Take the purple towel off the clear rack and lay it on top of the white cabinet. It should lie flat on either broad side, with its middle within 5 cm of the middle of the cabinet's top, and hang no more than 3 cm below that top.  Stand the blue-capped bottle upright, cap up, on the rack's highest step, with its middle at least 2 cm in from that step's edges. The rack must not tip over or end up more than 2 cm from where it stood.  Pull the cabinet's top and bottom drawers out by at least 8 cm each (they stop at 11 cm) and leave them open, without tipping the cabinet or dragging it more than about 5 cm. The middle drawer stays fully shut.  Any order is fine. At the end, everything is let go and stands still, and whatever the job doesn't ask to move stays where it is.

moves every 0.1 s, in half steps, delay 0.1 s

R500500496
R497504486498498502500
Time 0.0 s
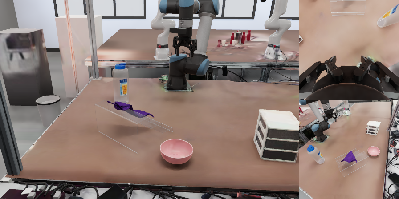C523 R546584589501600501427500569085

R497508470497494506500
R494514449495492510500
R494522427493488513500
R496528405489484515500
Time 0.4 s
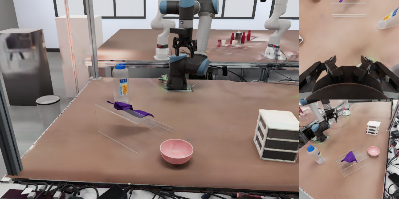C523 R546584585499600499426500567085

R502536384486480519500
R511544366484478521500
R523552349480474522500
R538560337478474524500
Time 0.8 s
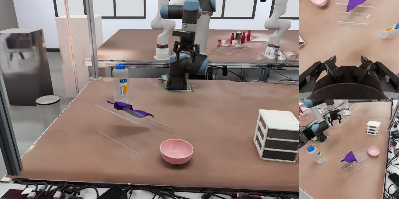C523 R546589570491599493421497561085

R555568328474472526500
R575574324472470526500
R595582324470470526500
R617588327466470525500
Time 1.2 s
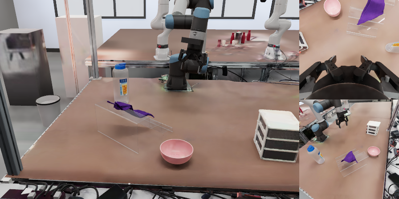C523 R551596552483597482415495552085

R638594337464470523500
R657598351462470523500
R674602368460470521500
R686606388460470517500
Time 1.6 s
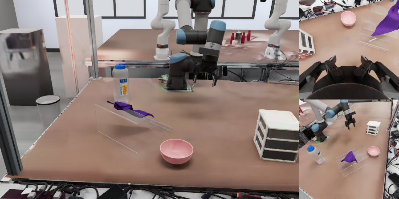C523 R566606532477591465410493542085

R694608410459472515500
R698608433461474511500
R698606457461476509500
R693604478461476507500
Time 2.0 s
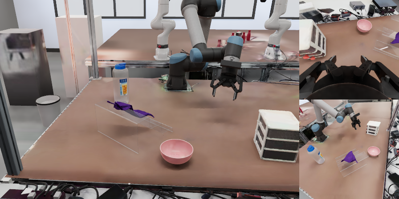C523 R589619519476582448406493532085

R685600498463478505500
R672594513466480501500
R656588525470482499500
R640578534472484500500
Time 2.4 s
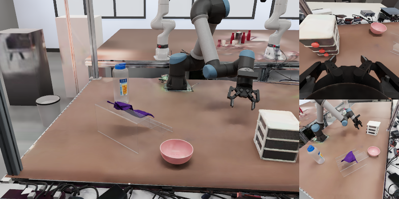C523 R611630517480572434403496524085

R621570538476486498500
R599560539480488498500
R577548535484490499500
R556536527488494499500
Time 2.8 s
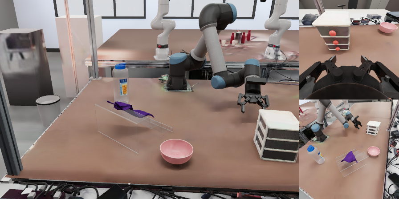C523 R627639521485565425402498518085

R535524519492496499500
R519516512
R509510507
R504506504
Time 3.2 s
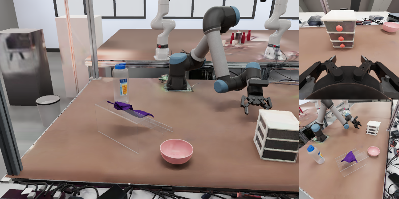C523 R632642523487561422401500516085

R502506502
R502504502
hold
hold
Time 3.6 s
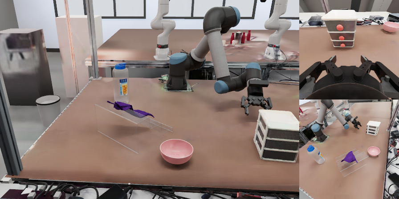C523 R632642524487561422401500516085

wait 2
R508508475
R525526422
R539546371
R542552359
R532542386
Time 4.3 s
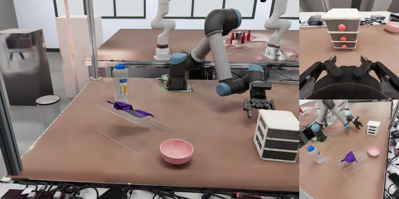C523 R635645517487561422401500516085

R520530425
R510516459
R504508478
R501504490
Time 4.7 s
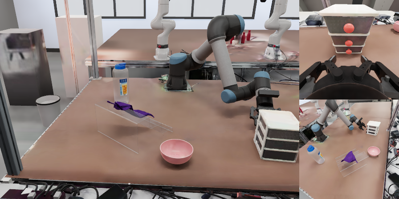C523 R638649506487561422401500516085

R499502494
hold
hold
hold
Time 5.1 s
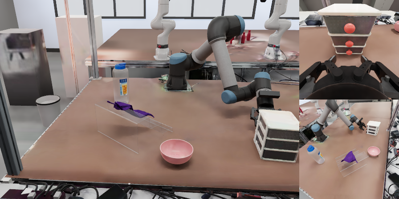C523 R638649505487561422401500516085

hold
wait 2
R497506494500502500465
R493512485500502500465
R490518477500502500460
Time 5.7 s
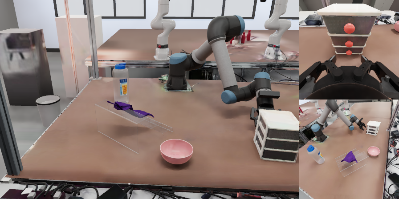C523 R638650504487561422401500516085

R489520469500502500460
R491518469500502500471
R492516471500500500485
R496510480500500500460
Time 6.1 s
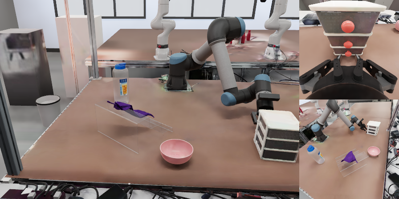C523 R637652501486561422401500517046

R499508486500500500460
R501504492500500500460
R500502496500500500460
R500502498500500500467
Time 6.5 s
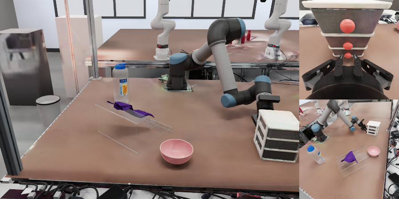C523 R636653500486562422401500517026

R500500498500500500481
R500500498500500500481
R500500498500500500481
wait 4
R501500506
R501500512
R504500524
R505500535
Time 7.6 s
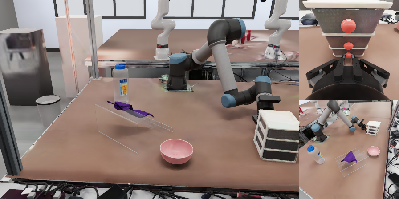C523 R637653499486561422401500517019

R506500543
R508500547
R508500549
R508500551
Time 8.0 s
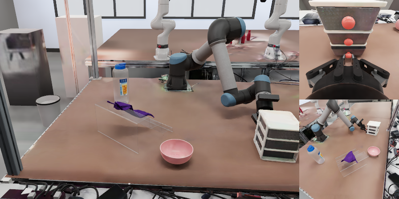C523 R637653503486561422401500517019

R510500553
R510500553
R510500553
R510500553
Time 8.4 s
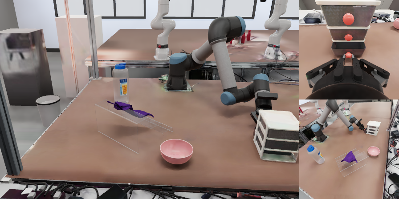C523 R638653509486561422401500517019

R510502553
R510500553
R510500553
R510500553
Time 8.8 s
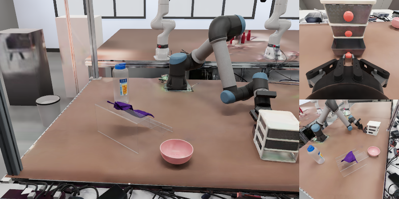C523 R639653514486561422401500517019

R510500553
R508500551
R508500545
R507500541
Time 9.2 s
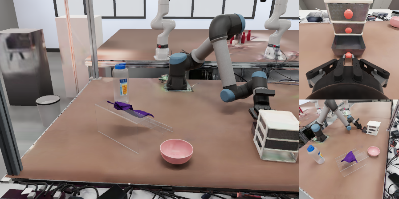C523 R640653520486561422401500517019

R506500529
R504500520
R503500514500500500523
R501498510500500500523
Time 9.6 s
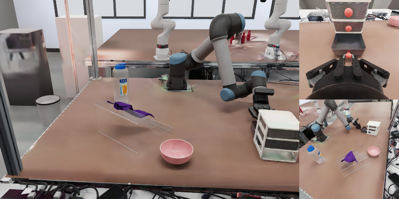C523 R641653523486561422401499517019

R501498508500500500523
R499498506500500500523
R500498504500500500519
hold
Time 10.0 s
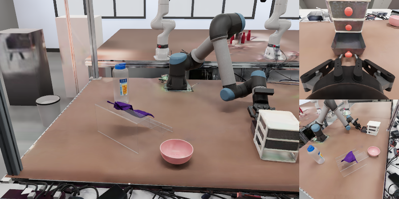C523 R641653524486562422401499517041

R500496498
R500496498
R500498496
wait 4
R500490500
R500478504
R500468504
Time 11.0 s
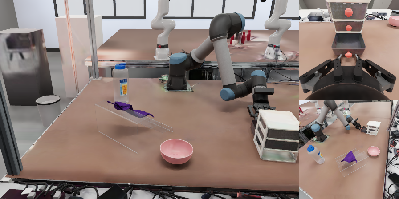C523 R641652524486561422401500517043

R500460504
R500458504
R500456504
R500456502
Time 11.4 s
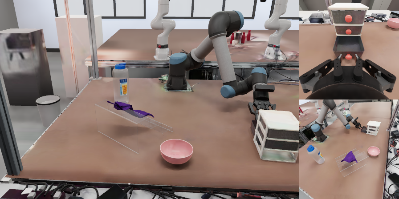C523 R641648524486561422401500517043

R500456502
R500468502
R498478504
R498488504
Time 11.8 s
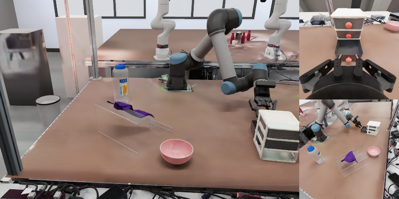C523 R641643524486561422401500517043

R498494504
R500498504
hold
hold
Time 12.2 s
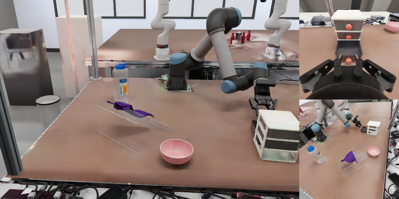C523 R641642524486561422401499517043

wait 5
R496472457
R482414382
R473380345
R474392363
R478418400
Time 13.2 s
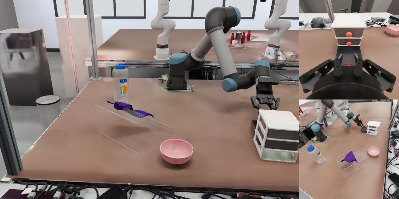C523 R640635515486562423401499517043

R485450442
R493472469
R495484484
R497490490
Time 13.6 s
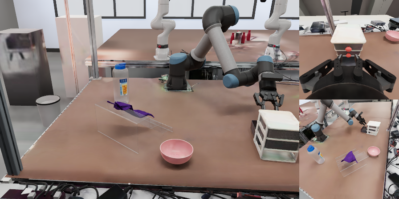C523 R638628506486562423401499517043

R499494494
R500496496
hold
hold
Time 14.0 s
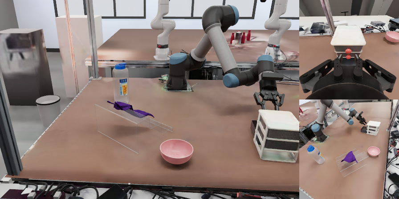C523 R637627505486561422401499517043

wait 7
R499506492
R496508482
R494510471
R493510465
R493510465
